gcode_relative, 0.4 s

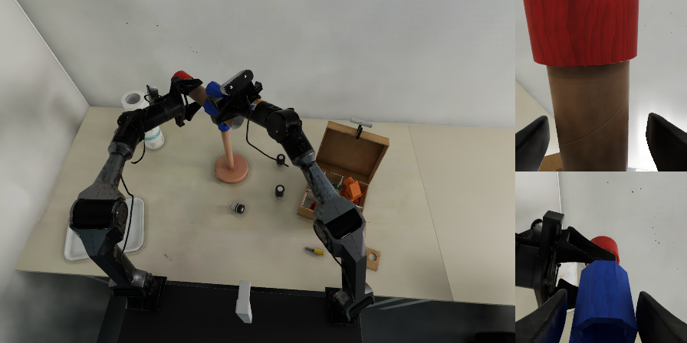R 459 89 427, 61 74 -28, 78 -63 0, 51. L 521 175 354, 76 -62 -20, 17 -12 98, 73. Camera -97 -41 1021, 48 2 -88, 6 -100 1

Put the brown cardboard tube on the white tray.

T1 G91 G1 X0.3 Y0.3 Z0.6 A0.3 B0.2 C0.2 S50.3
T2 G91 G1 X0.4 Y-0.1 Z-0.5 A0.0 B0.0 C-0.4 S63.5
